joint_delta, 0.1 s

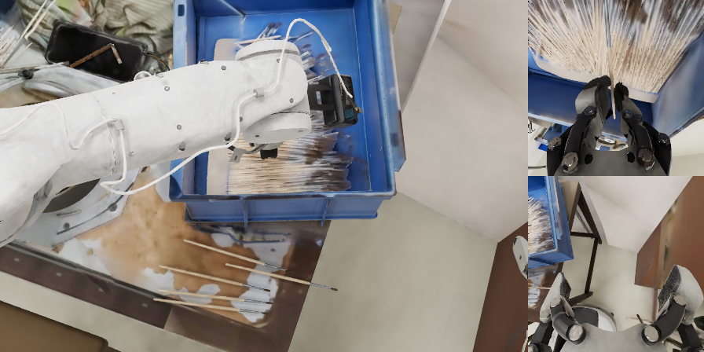R joints -68 -40 80 -134 -50 31 76, 455 -249 290, 79 11 -60, 14 -99 1, 120. L joints -5 -70 16 -66 13 -11 -68, 543 148 124, 21 10 -97, -86 -45 -23, 3. Camera 179 22 1008, 32 11 -94, 33 -95 0

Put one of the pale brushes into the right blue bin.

L525475513547520473531497
